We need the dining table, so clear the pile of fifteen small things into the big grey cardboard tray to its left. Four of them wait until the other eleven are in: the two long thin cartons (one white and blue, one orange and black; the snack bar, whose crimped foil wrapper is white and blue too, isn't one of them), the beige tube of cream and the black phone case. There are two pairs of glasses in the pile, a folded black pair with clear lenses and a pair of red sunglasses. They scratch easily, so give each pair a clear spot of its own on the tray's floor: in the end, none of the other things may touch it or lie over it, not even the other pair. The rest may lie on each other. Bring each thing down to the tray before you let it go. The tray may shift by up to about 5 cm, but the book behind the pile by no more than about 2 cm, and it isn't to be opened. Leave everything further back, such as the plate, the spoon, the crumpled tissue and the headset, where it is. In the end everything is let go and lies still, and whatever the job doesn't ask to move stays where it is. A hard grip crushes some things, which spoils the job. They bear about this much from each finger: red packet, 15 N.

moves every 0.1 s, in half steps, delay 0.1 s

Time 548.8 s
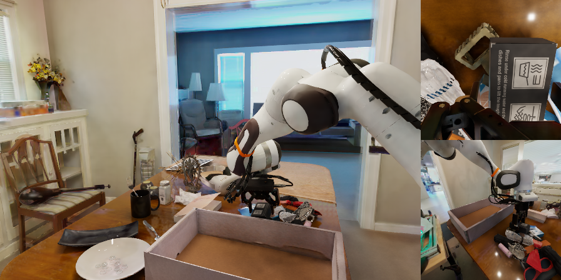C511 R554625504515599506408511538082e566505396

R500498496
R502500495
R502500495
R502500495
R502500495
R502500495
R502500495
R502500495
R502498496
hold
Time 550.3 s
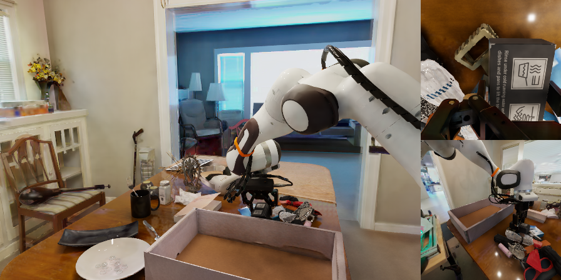C511 R554625504515599506408512538065e566505396

R501498498500500500460
R501498498500500500460
R501498498500500500460
R501498498500500500460
hold
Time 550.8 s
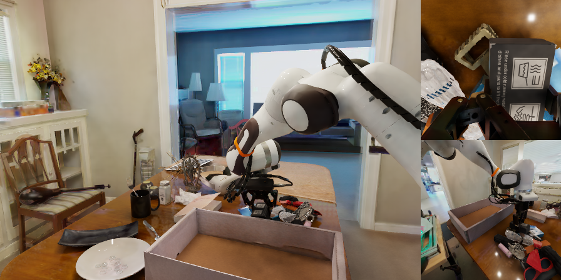C511 R554625504515599506408512538058e566505396

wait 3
R499482497
R499466497
R497444497
R498426495
R501396494
R500374491
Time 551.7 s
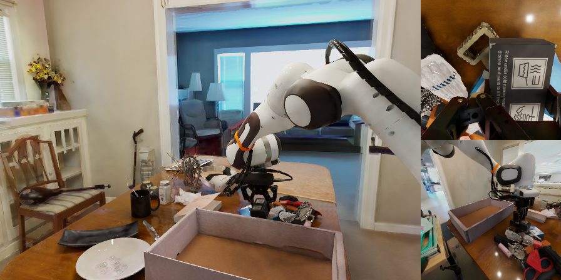C511 R553619504514599505408511538058e567502394

R496358470499500502490
R489352449498500504490
R486382426496500509490
R488414414495500511490
R489448415494500513490
